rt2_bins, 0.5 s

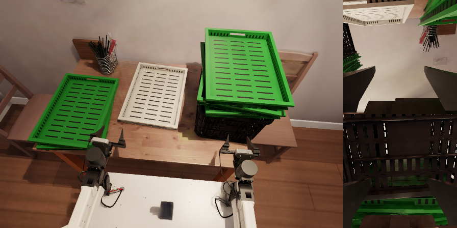R 245 -303 190, 100 -1 -4, 1 100 4, 88. L 243 286 176, 99 -7 -9, 8 99 7, 88. Camera -177 -16 1004, 54 3 -84, 8 -100 2

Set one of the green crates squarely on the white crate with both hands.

0 135 156 137 108 126 152 0 133 142 127 130 144 135 0
